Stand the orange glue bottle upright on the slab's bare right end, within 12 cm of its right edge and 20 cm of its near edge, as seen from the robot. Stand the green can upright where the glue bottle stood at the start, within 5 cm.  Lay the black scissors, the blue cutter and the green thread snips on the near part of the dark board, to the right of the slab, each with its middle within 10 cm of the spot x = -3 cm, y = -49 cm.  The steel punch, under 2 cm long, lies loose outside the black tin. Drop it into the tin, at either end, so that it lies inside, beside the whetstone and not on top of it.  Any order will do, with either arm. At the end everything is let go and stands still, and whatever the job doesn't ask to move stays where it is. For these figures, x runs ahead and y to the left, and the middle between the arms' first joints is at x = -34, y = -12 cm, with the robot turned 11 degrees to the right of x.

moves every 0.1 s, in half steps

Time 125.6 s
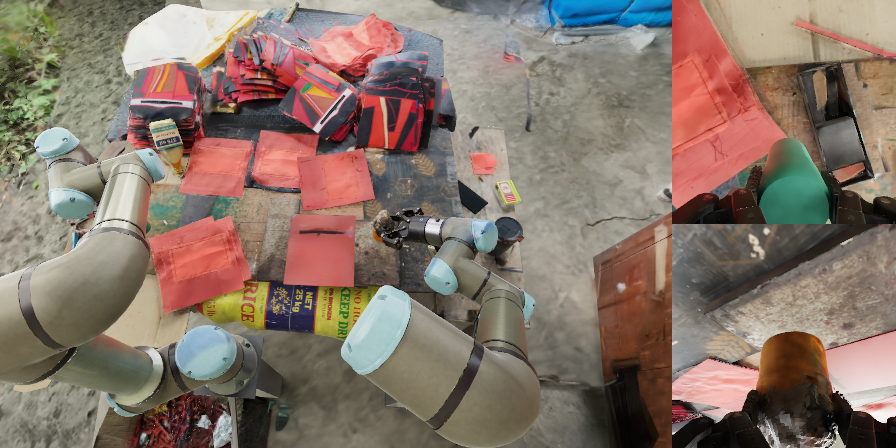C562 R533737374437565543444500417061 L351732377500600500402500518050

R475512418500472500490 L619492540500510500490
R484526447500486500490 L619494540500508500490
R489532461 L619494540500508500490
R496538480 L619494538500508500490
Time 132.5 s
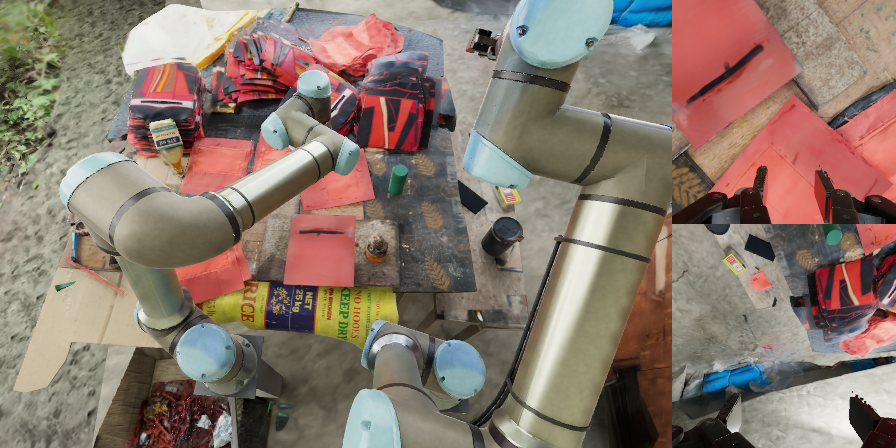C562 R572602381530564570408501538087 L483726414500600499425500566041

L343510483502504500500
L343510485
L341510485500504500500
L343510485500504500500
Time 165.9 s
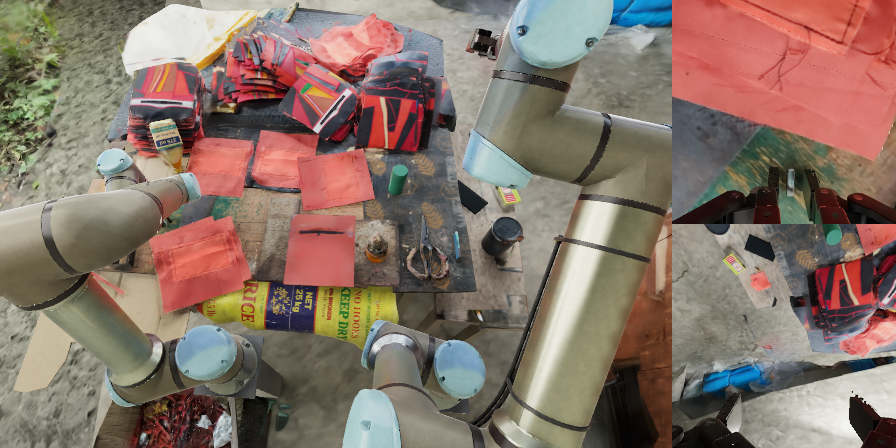C562 R572602381530564570408501538087 L360765390500600500425499434022

L500500500
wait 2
L500498500
L500496500
L500498500
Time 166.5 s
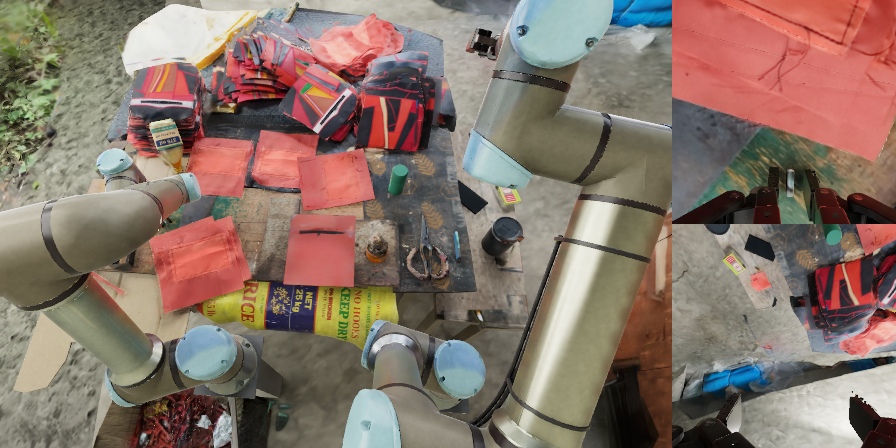C562 R572602381530564570408501538087 L360765390500600499425499434022

hold
L500500502500500500478
L500500502500500500478
L500500502500500500480
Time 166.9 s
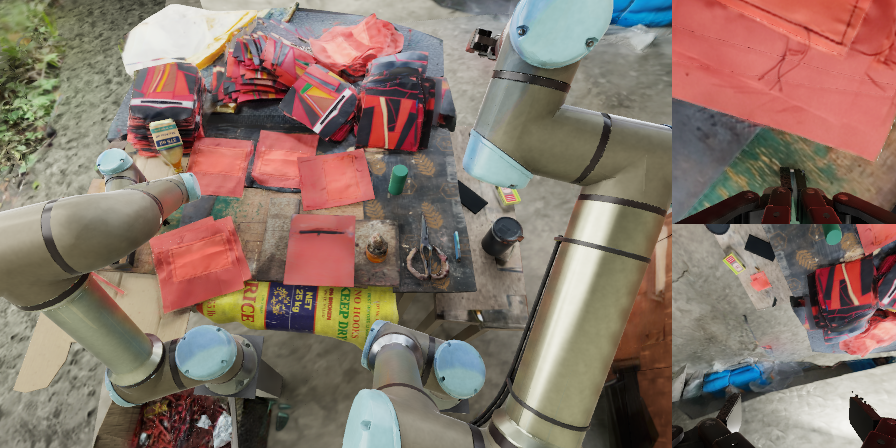C562 R572602381530564570408501538087 L360765390500600499425499434005

L500498500500500500495
L500484500500500500495
L500470500500500500495
L500448502
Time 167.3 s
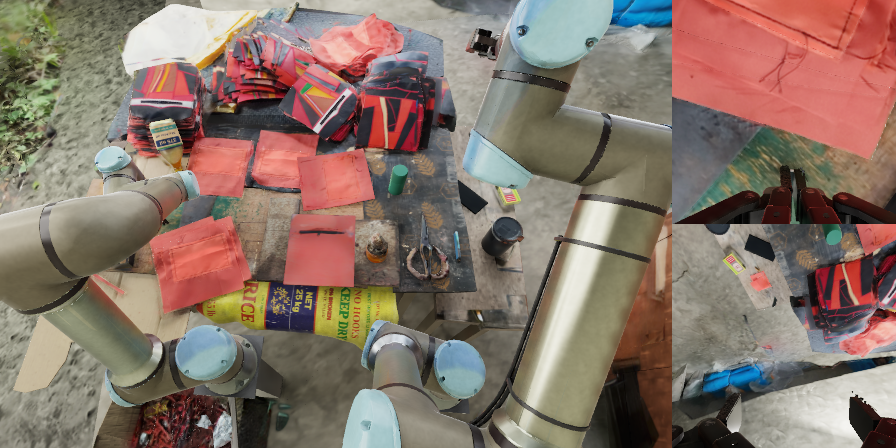C562 R572602381530564570408501538087 L360762390500600499425499434005

L500438502
L500444502
L500458502
L500480502
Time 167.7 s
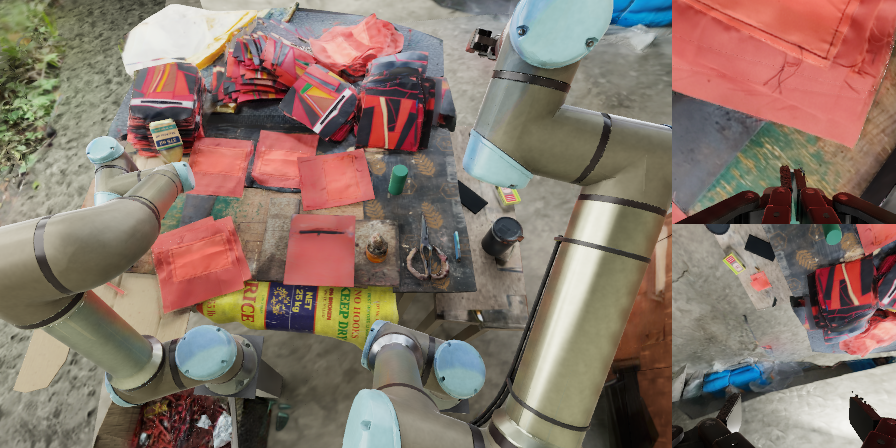C562 R572602381530564570408501538087 L360754390500600499425499434005

L500488502
hold
hold
L489496487500508500495
L476496474502516500495
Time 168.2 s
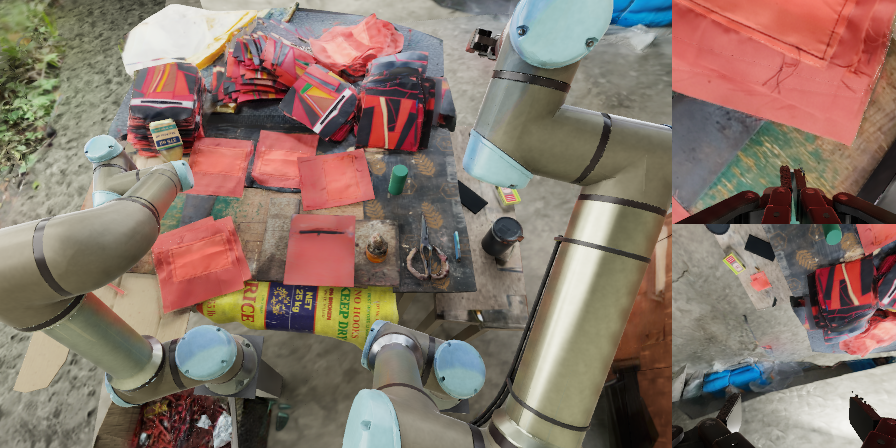C562 R572602381530564570408501538087 L359752389500600499423499436005

L452494442502530500495
L438494423502540500495
L423492404500550500495
L420494399500554500495
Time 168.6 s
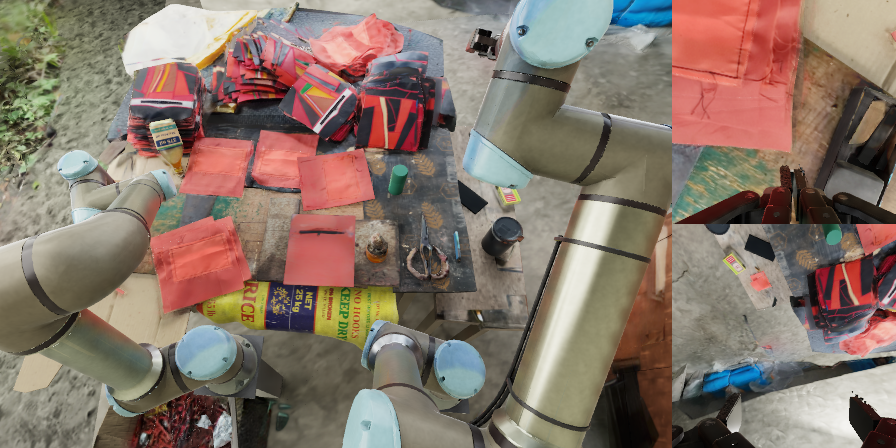C562 R572602381530564570408501538087 L347751375500600500409500458005

L427498406500550500495
L438502417500544500495
L456520442500528500495
L469534457500516500495
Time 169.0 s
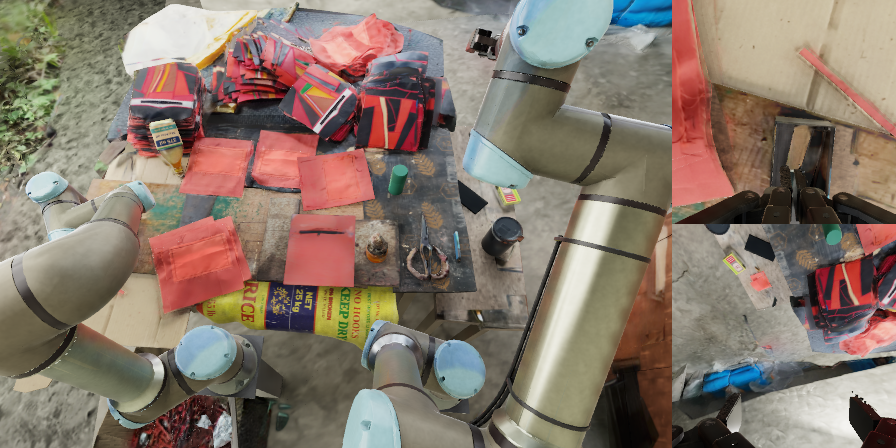C562 R572602381530564570408501538087 L337752362499600500402500482005

L486542479
L493540487
L498526498500500500514
L500514498500500500514
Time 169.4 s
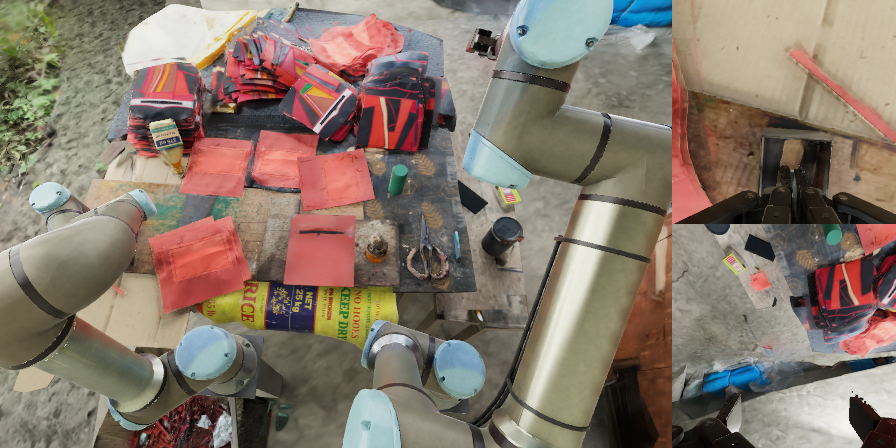C562 R572602381530564570408501538087 L335758360499600500401500483005

L500502498500500500514
hold
hold
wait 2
L496484496
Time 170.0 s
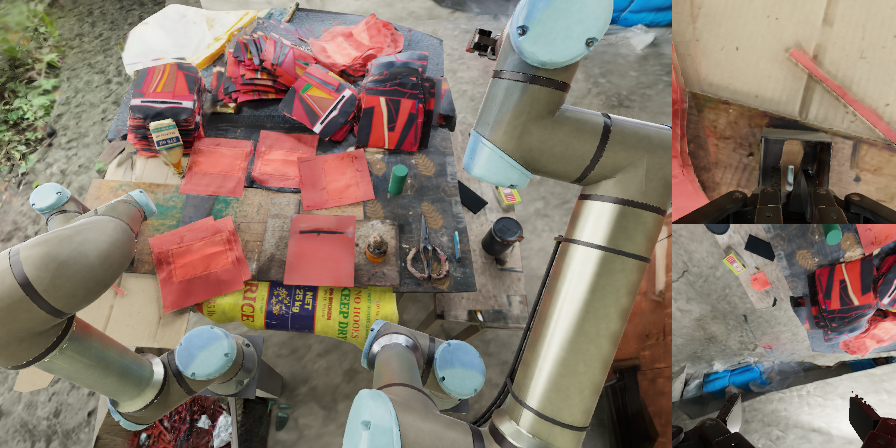C562 R572602381530564570408501538087 L335758360499600500401500483019

L491468493
L469458485500502500512
L454462478500506500512
L446472474500524500510
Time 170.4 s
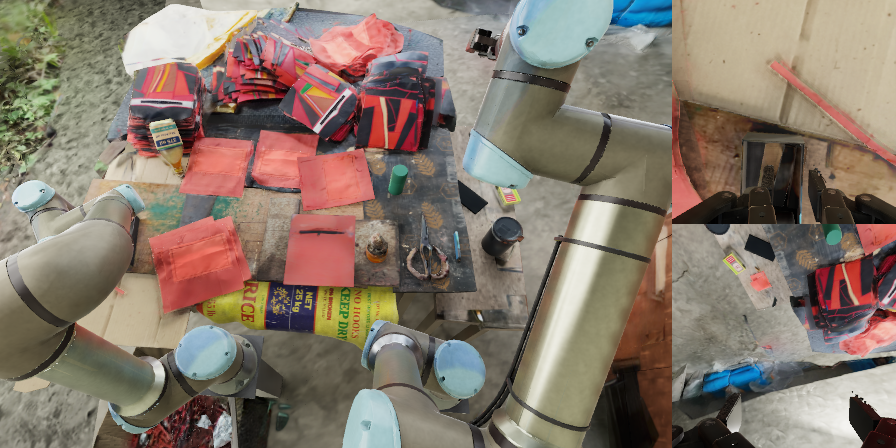C562 R572602381530564570408501538087 L331753357500600500401500484031

L450482474500542500500
L450490474500554500500
L450494474500554500500
L450496474500552500500
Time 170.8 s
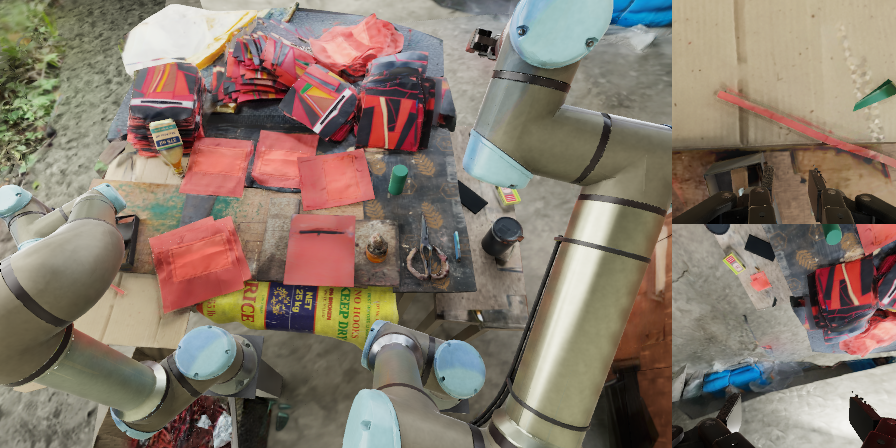C562 R572602381530564570408501538087 L321750352500600500401500517031

L452496476500554500500
L450498474500554500500
L450498474500554500500
L450500474500552500500
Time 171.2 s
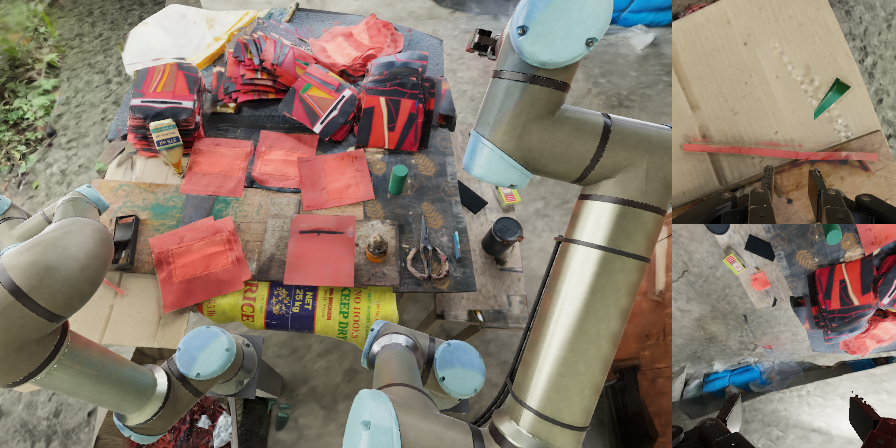C562 R572602381530564570408501538087 L312750347500600500413500549031

L452500476500554500500
L450504474500554500500
L450506474500554500500
L450512474500554500500
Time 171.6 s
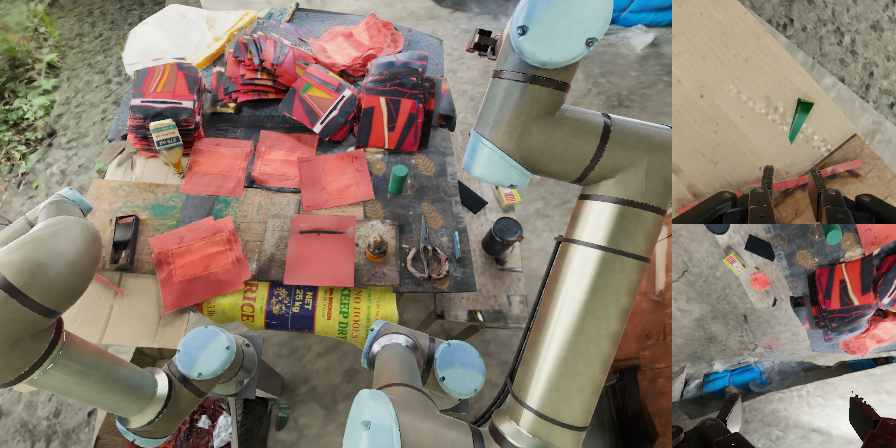C562 R572602381530564570408501538087 L303751342500600500434500575031

L452514474500554500500
L452522474500544500500
L452528476500532500500
L458546479500516500500
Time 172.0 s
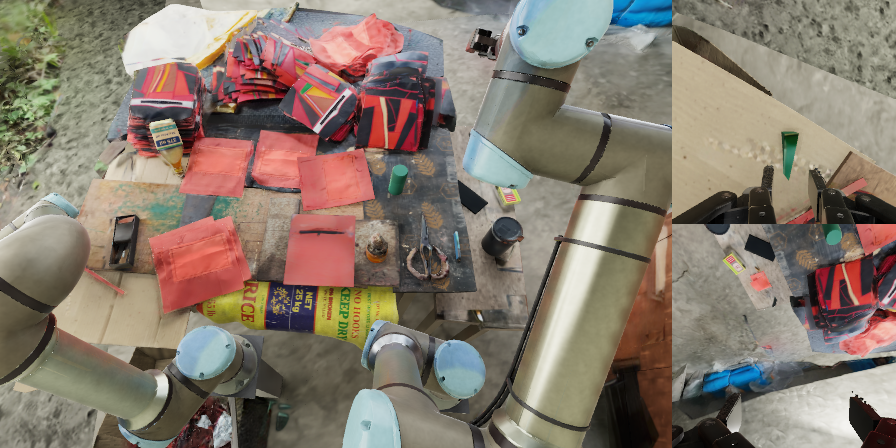C562 R572602381530564570408501538087 L295755338501600500456500590031

L465560483500506500500
L481556490
L490544497
L498522500
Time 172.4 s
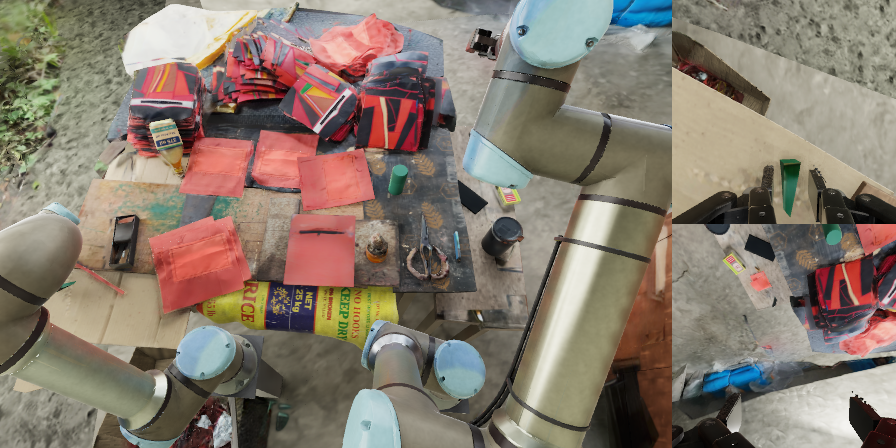C562 R572602381530564570408501538087 L292764336500600500457500590031

L500510498
hold
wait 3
L498502500500502500500
L498504500500506500500
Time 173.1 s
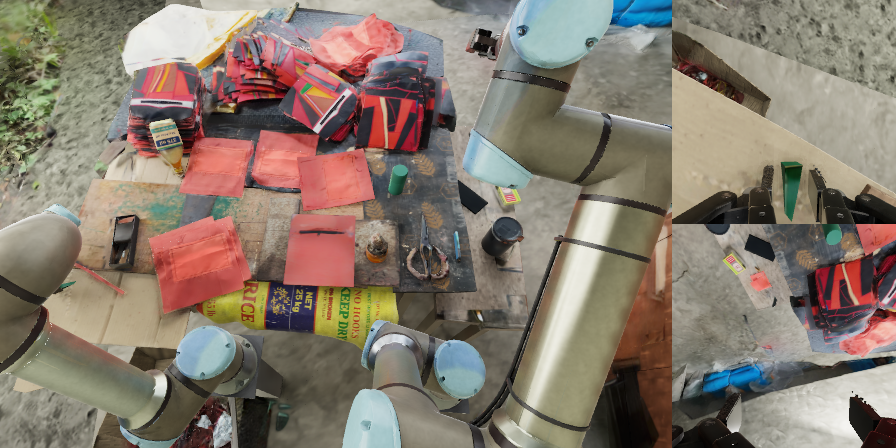C562 R572602381530564570408501538087 L292764336501600500457500591031

L496504500500506500500
L496506502500506500500
L496506502498506500500
L496508502498508500500
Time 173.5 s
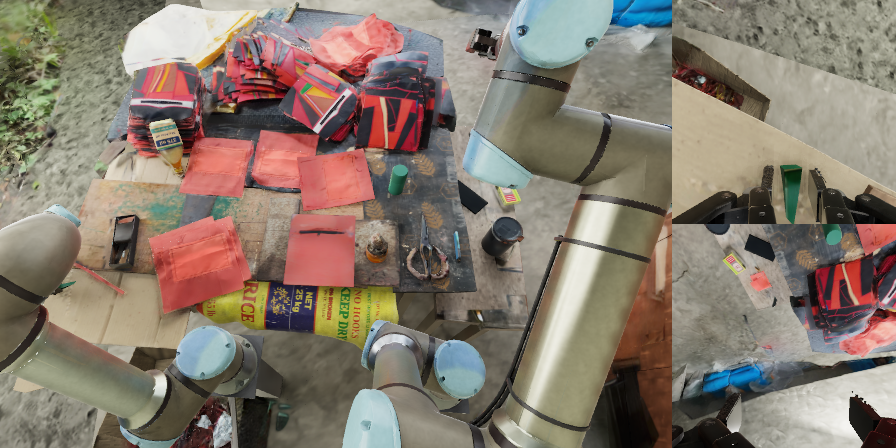C562 R572602381530564570408501538087 L291765336501600500461500592031

L496506500500506500500
L498506502
L500504502
L502506500
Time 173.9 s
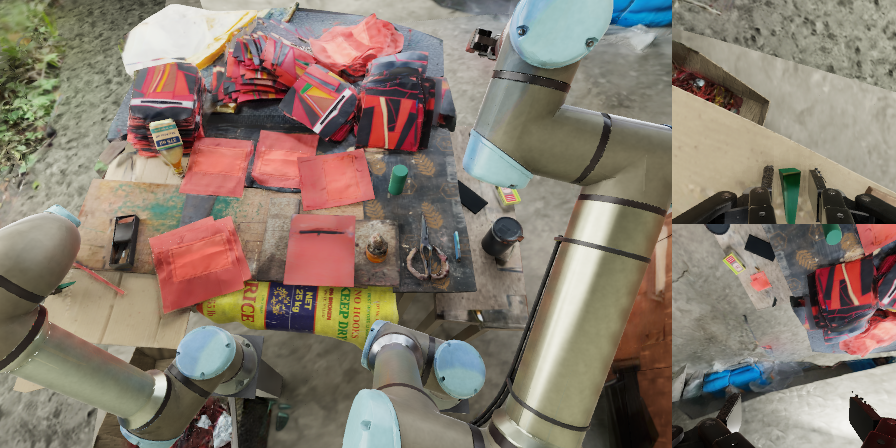C562 R572602381530564570408501538087 L291766336500600500463500593031

L502506500
L500506502
L500506502
L500506502
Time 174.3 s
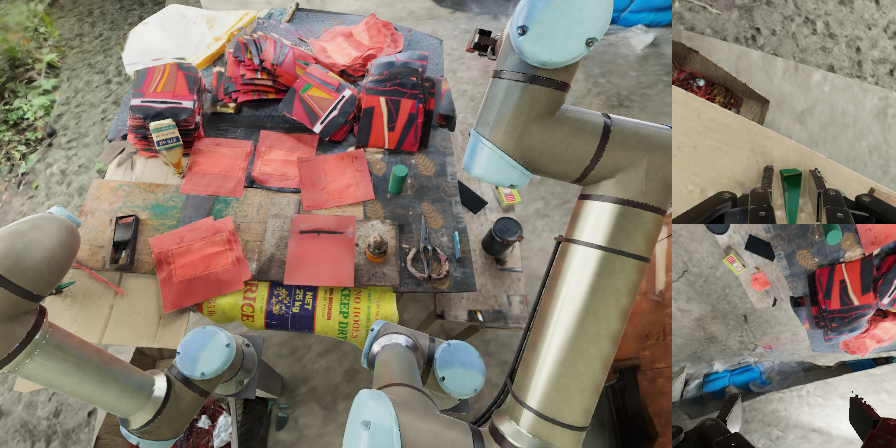C562 R572602381530564570408501538087 L291766336501600500463500593031

L500506502
L500506502
L502506502
L502506500
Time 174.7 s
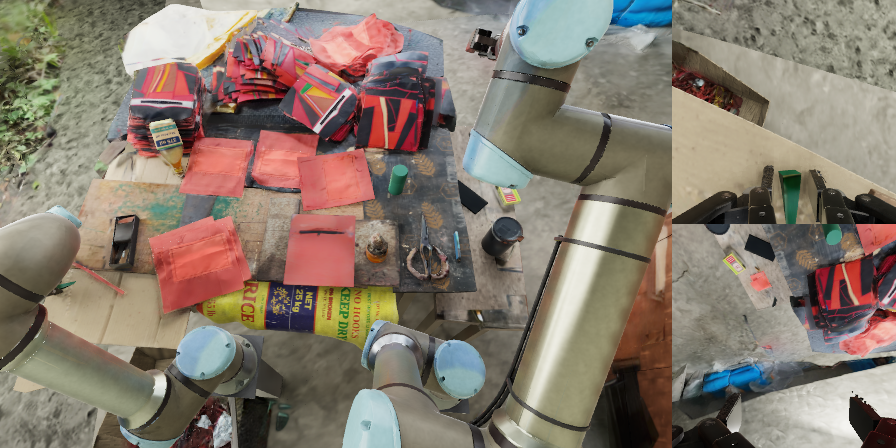C562 R572602381530564570408501538087 L291767336500600500463500593031

L502506500
L500506502
L502508502
L500500500
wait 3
L500496500
L500494500
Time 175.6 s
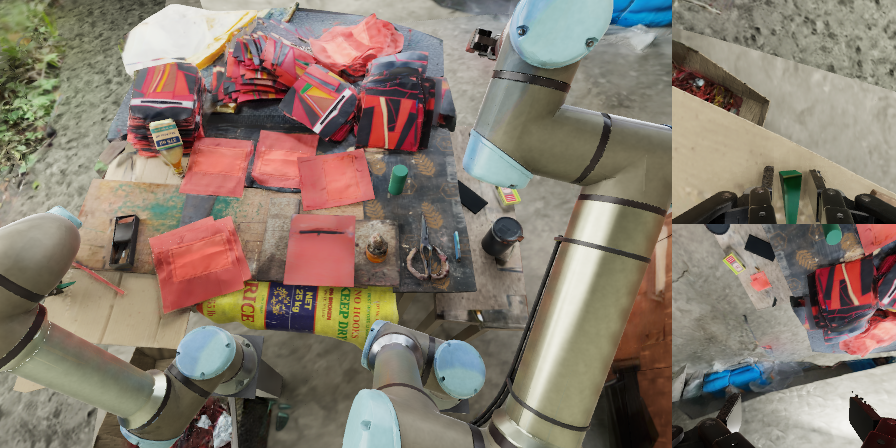C562 R572602381530564570408501538087 L291767336501600500463500593030

L500496500
L498498502
L498498502500500500470
L498498502500500500470
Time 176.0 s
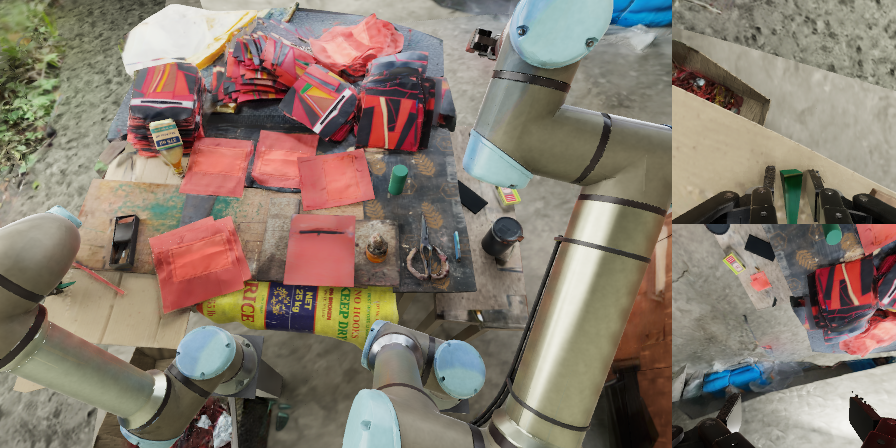C562 R572602381530564570408501538087 L291767336501600500463500593022

L500498500500500500472
L500500500500500502485
L500486500500500500485
L500472500500500500485
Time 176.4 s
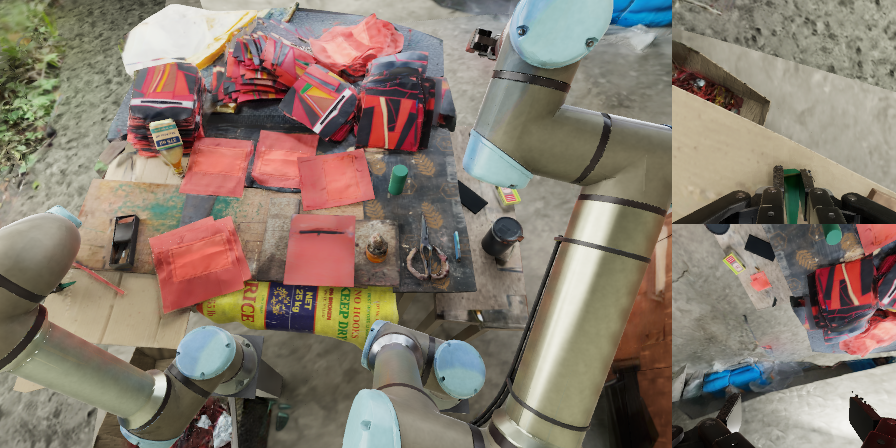C562 R572602381530564570408501538087 L291766335501600500463500593015

L500450502
L500438500
L498444500
L500458500
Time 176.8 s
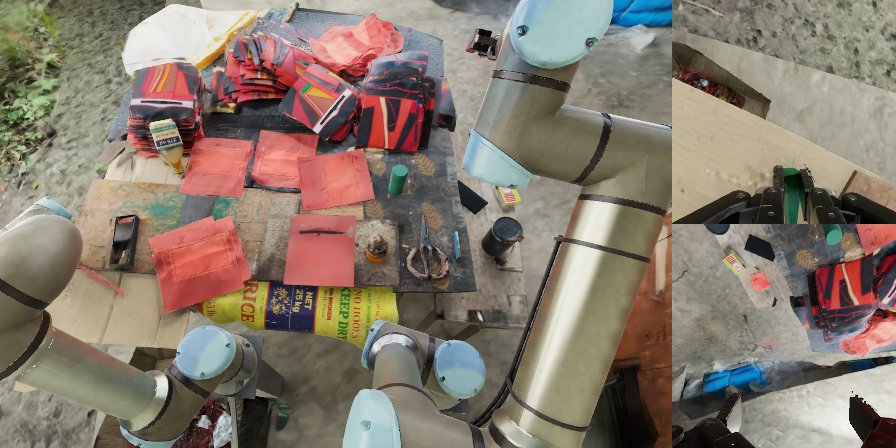C562 R572602381530564570408501538087 L291756336501600500463500593015

L498480500
L500490502
hold
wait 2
L516496503500498500490
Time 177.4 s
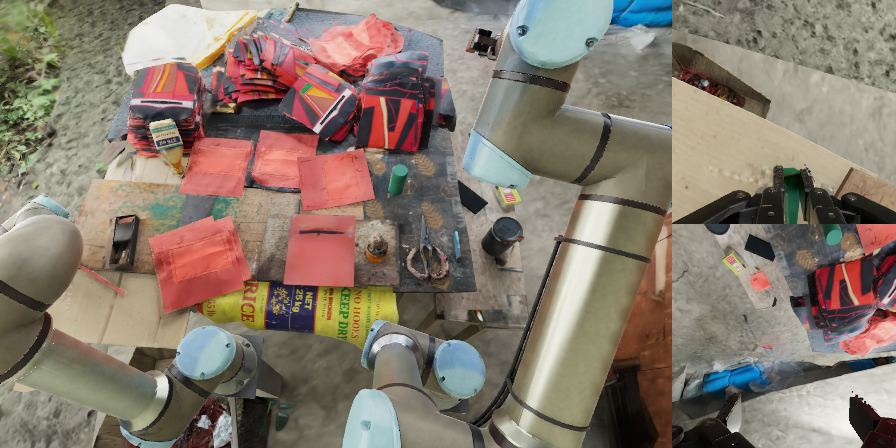C562 R572602381530564570408501538087 L291755336501600500463500593015

L532494505
L569488510500492500490
L591486511500490500490
L625480516500484500490
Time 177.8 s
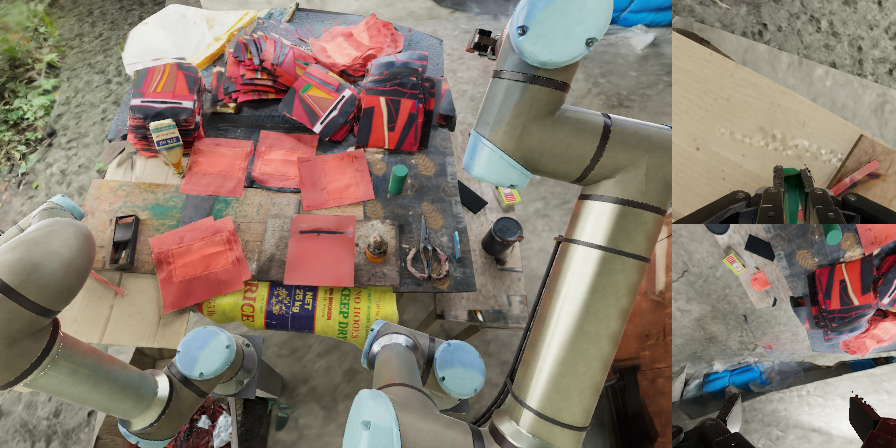C562 R572602381530564570408501538087 L303753337501600500458500591015

L641476517500484500490
L655474520500482500490
L655474520500482500490
L657476521500482500490
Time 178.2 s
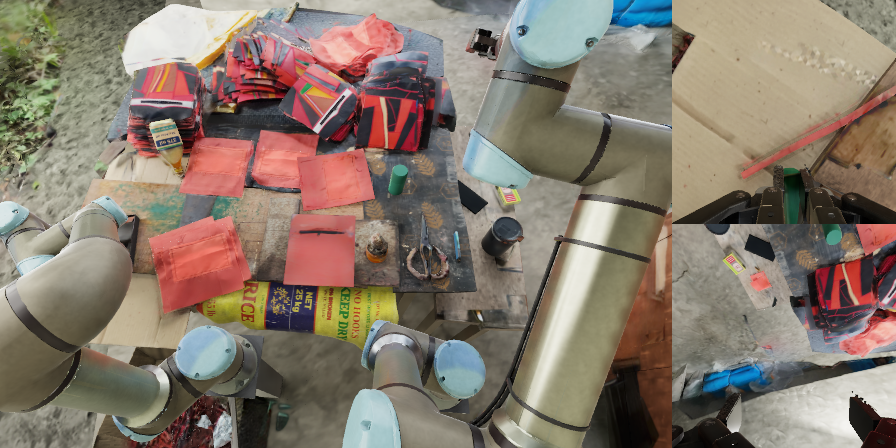C562 R572602381530564570408501538087 L330748341501600500448500586015

L657476519500482500490
L657476519500484500490
L657474519500482500490
L657476519500482500490
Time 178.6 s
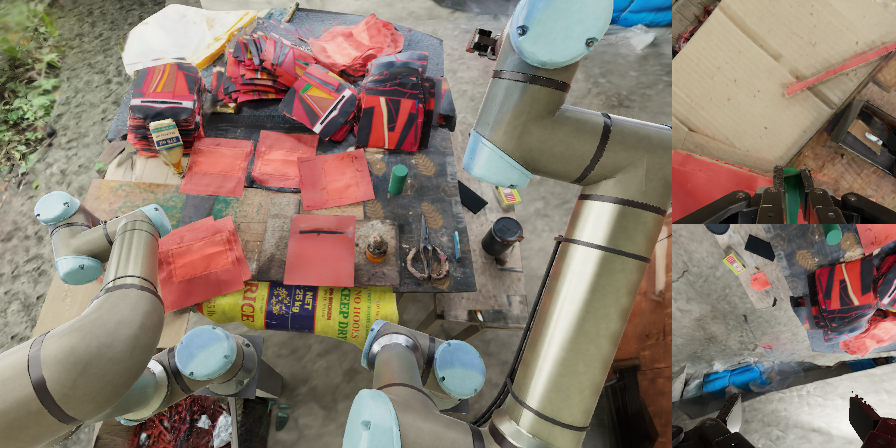C562 R572602381530564570408501538087 L359743344500600500439500579015

L657476519500482500490
L655476518500484500490
L655476518500482500490
L655476518500482500490
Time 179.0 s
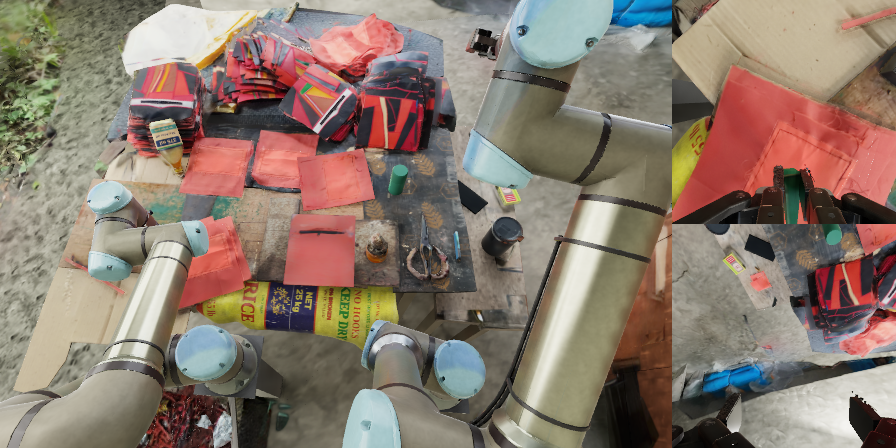C562 R572602381530564570408501538087 L387739348500600500430500572015

L657478519500482500490
L657476519500482500490
L655478516500482500490
L655476516500482500490
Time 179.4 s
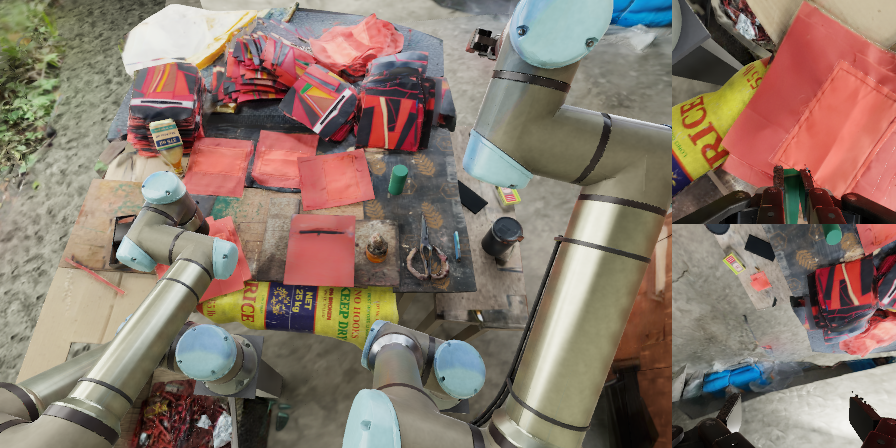C562 R572602381530564570408501538087 L415735351500600500423500563015

L655476518500482500490
L655474520500482500490
L655476518500482500490
L655476518500484502490
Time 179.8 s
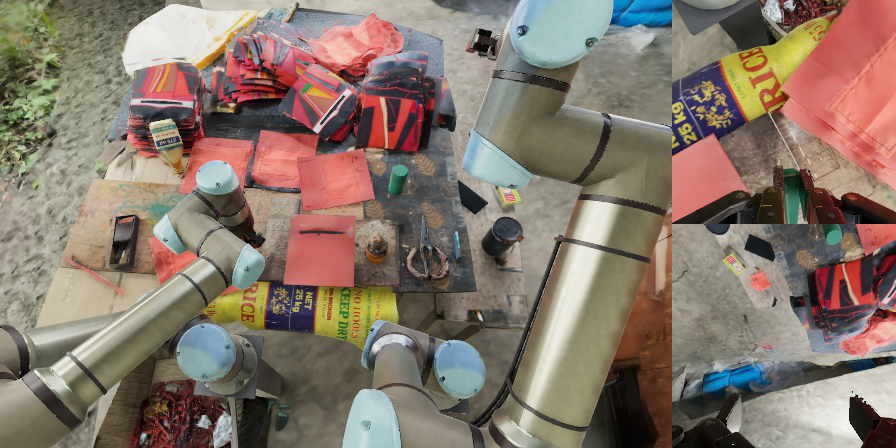C562 R572602381530564570408501538087 L440731354500600501417500555015

L657476519500482502490
L655476520500482500490
L655476520500482500490
L655476520500482500490
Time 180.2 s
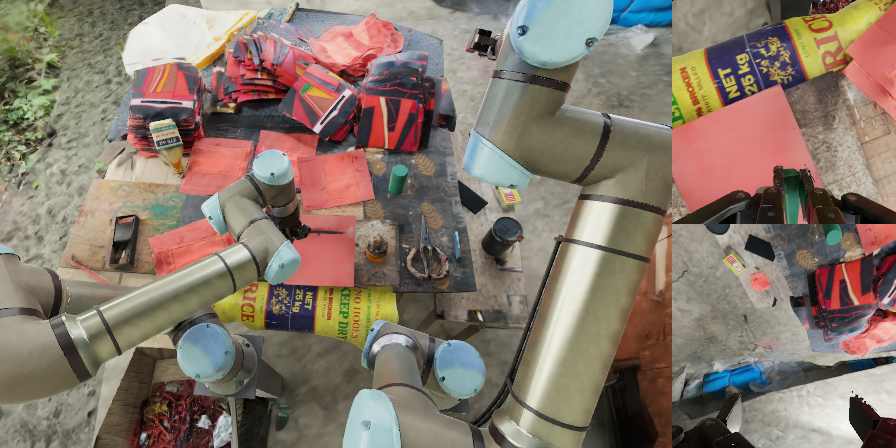C562 R572602381530564570408501538087 L472726358500600501410500544015

L657476519500482500490
L657476521500482500490
L657476519500484500490
L655476520500482500490
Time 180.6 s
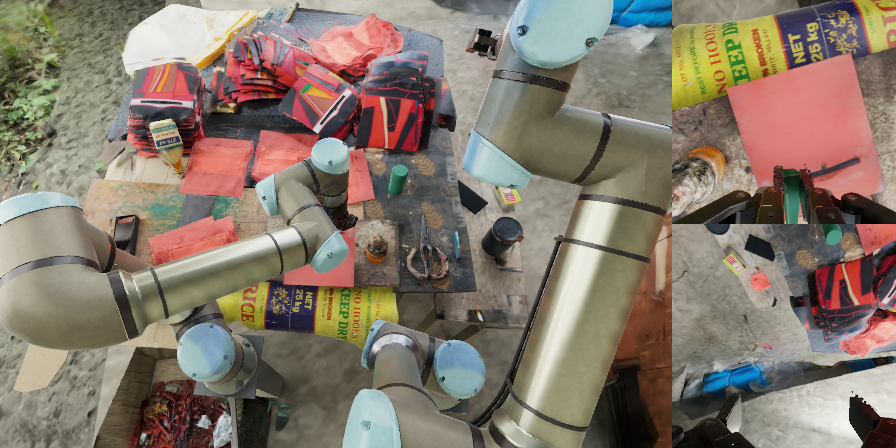C562 R572602381530564570408501538087 L500721362500600501406500534015

L653476518500482500490
L655478520500482502490
L657478519500482502490
L655478518500482500490
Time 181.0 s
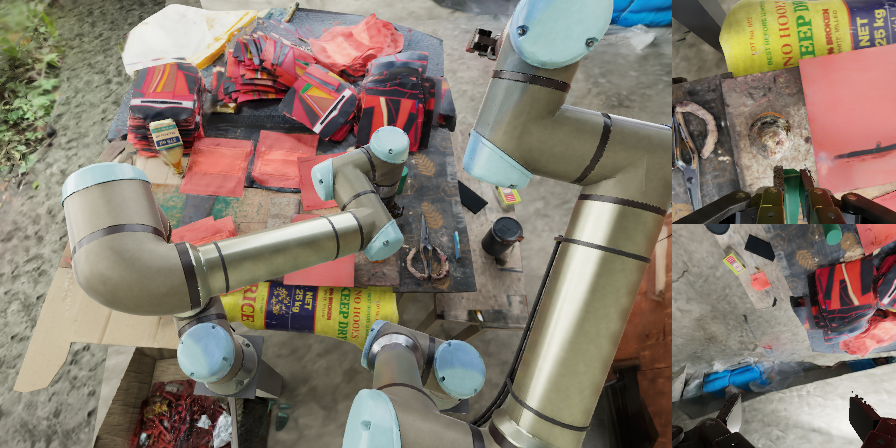C562 R572602381530564570408501538087 L528717366500600501403500523015

L655478518500482500490
L655486518500484500490
L657494519498482502490
L651522518500482500490
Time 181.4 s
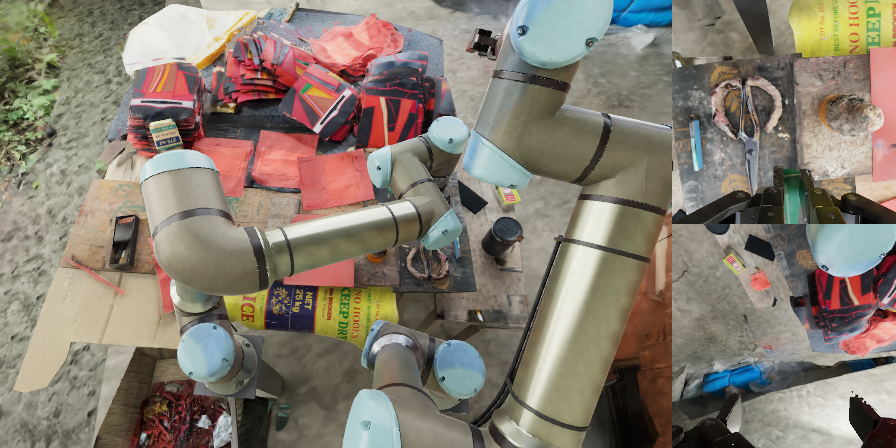C562 R572602381530564570408501538087 L557714369500600500401500512015

L647544518500482500490
L623590514500490500490
L603614512
L564638507
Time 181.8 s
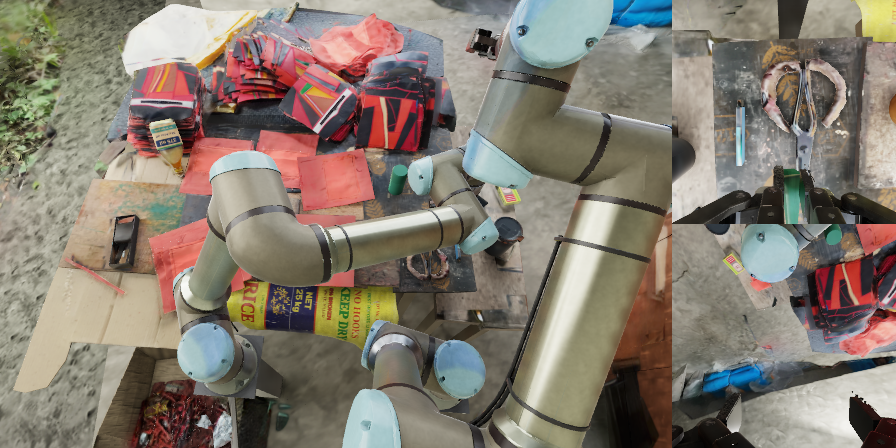C562 R572602381530564570408501538087 L578730372500600500400500506015

L542638503
L516628501
L506616498
L500588498
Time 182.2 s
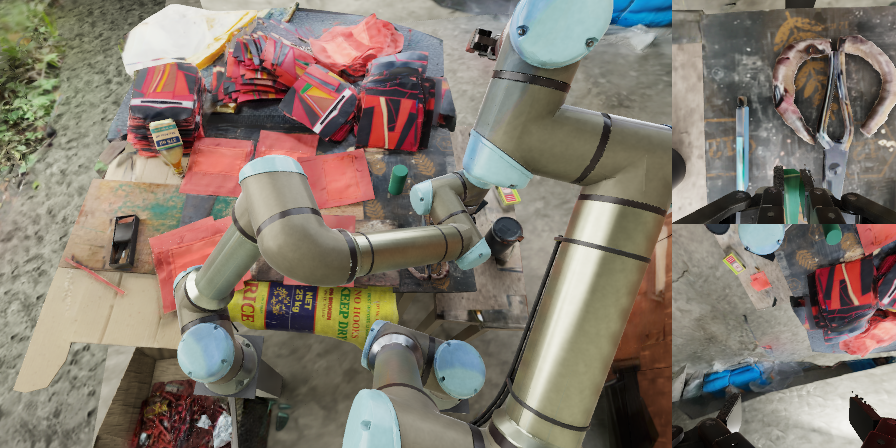C562 R572602381530564570408501538087 L582751373500600500400500506015

L498574498
L500552498
L498542498
L500522498500498502514
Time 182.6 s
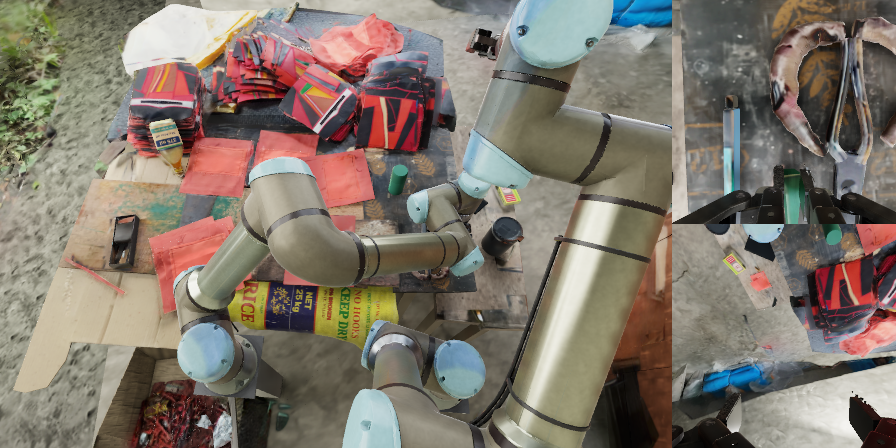C562 R572602381530564570408501538087 L582760373500600500400500506015

L498512498500498502514
L500504498500500502514
hold
hold
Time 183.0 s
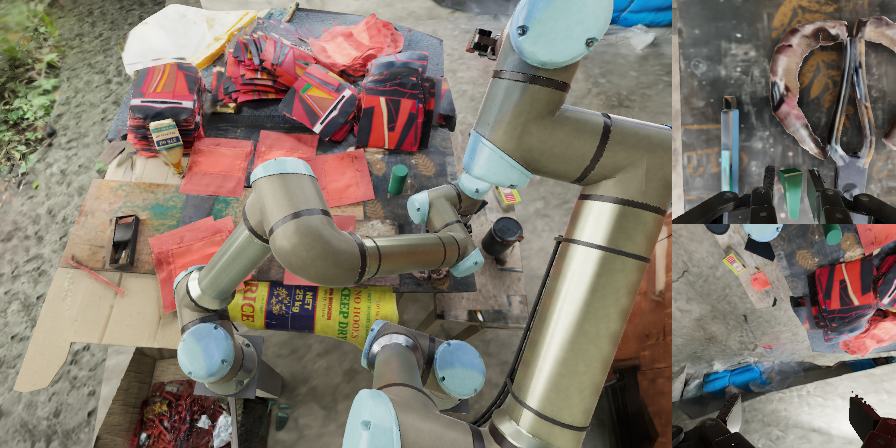C562 R572602381530564570408501538087 L582760372500600500400500505029

hold
hold
L498488500
L500474500
L500442500500500498540
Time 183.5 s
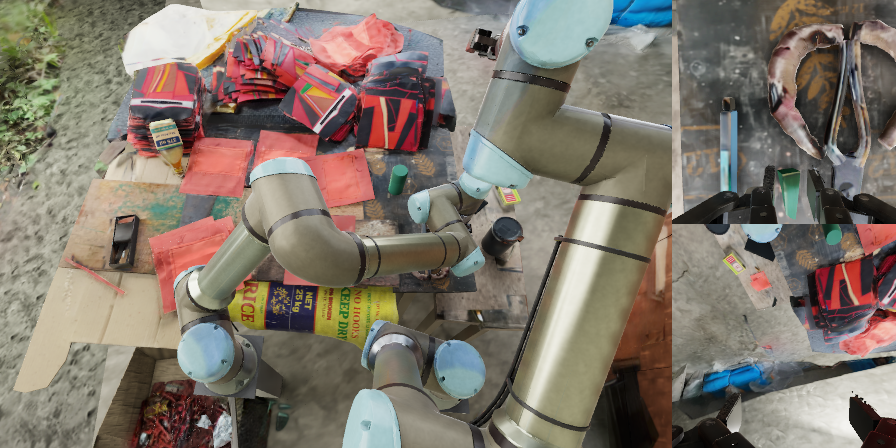C562 R572602381530564570408501538087 L582759372499600500400499505030

L502420500500500498540
L500394500500500498540
L502382500500500500540
L502382500500500498532
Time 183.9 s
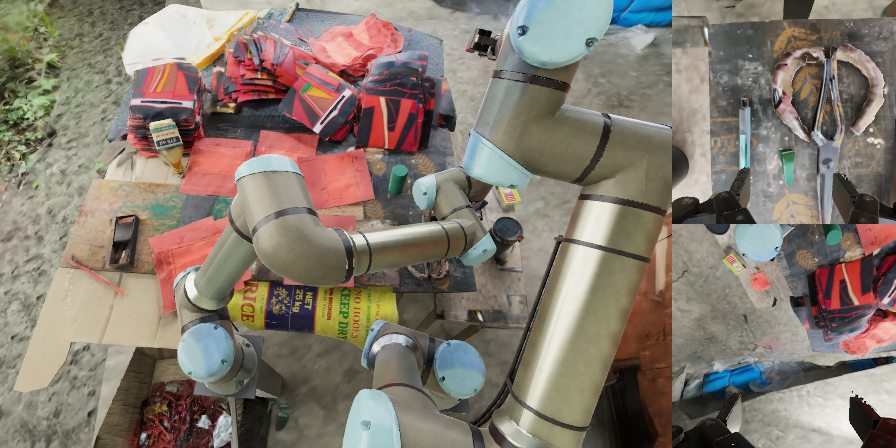C562 R572602381530564570408501538087 L582741372499600500400499505074

L502394500500500498519
L500418500500500498507
L500428500
L500452500
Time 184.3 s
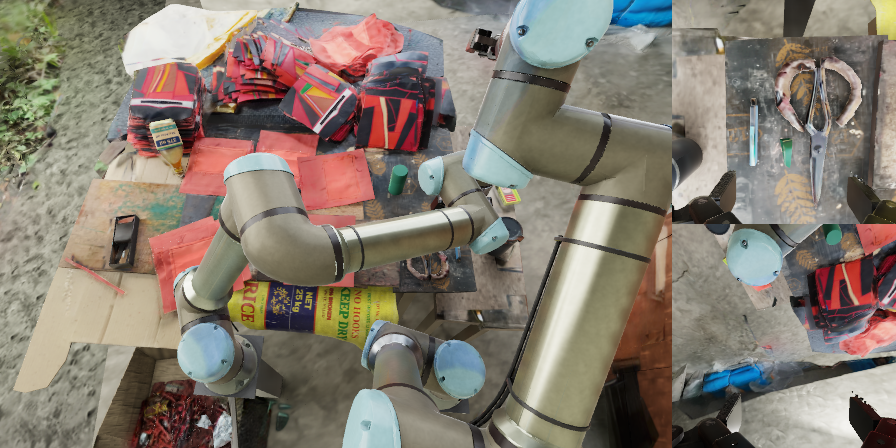C562 R572602381530564570408501538087 L582728372499600500400499505088

L500462500
L500482500
L500488500
L500494500
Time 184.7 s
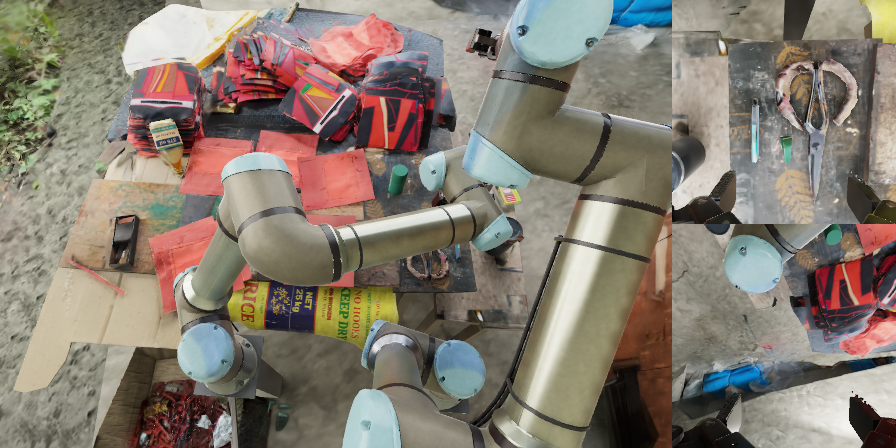C562 R572602381530564570408501538087 L582724372500600500400500505088

L500494500
L500496500
hold
hold
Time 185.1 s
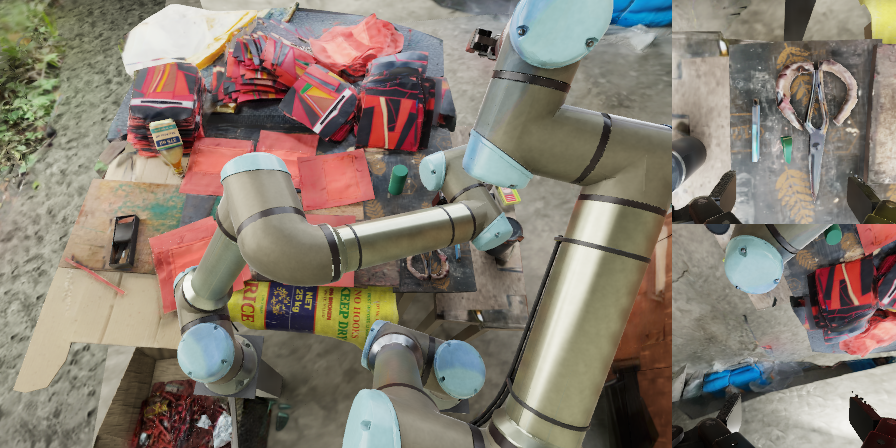C562 R572602381530564570408501538087 L582723372500600500400500505088

hold
hold
hold
hold
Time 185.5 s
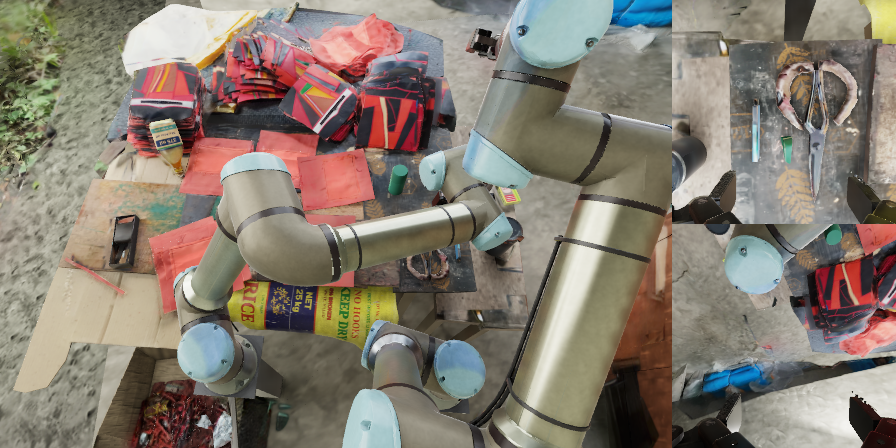C562 R572602381530564570408501538087 L582723372500600500400500505088

hold
hold
hold
hold
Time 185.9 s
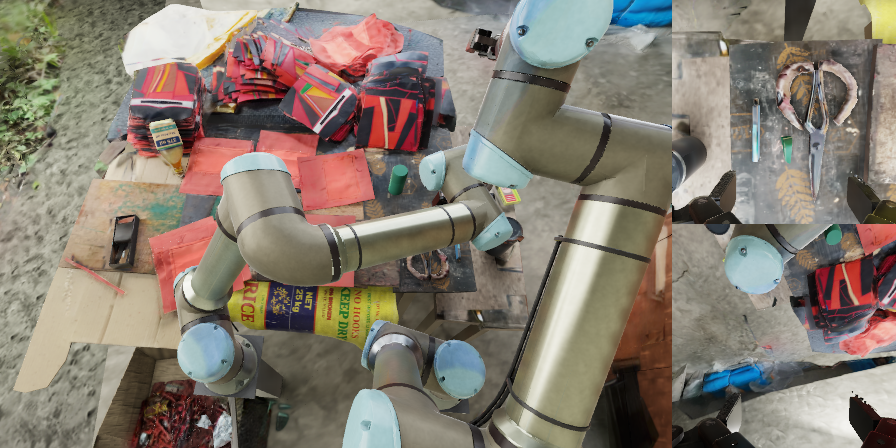C562 R572602381530564570408501538087 L582723372500600500400500505088

hold
hold
hold
hold
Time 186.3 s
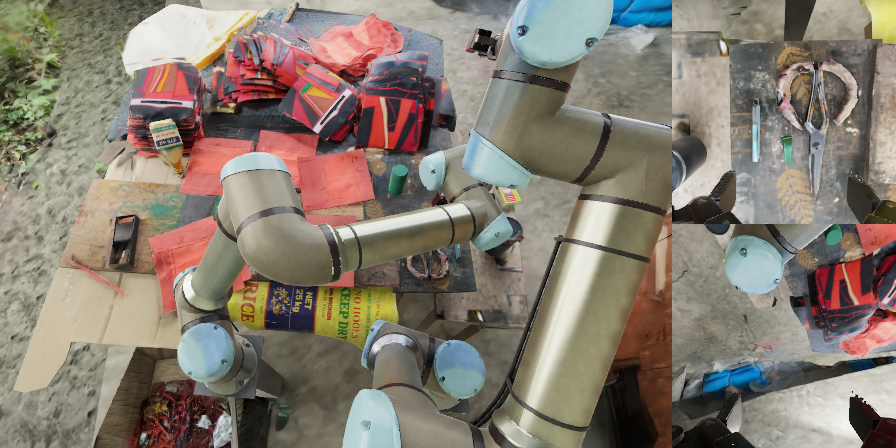C562 R572602381530564570408501538087 L582723372500600500400500505088

done
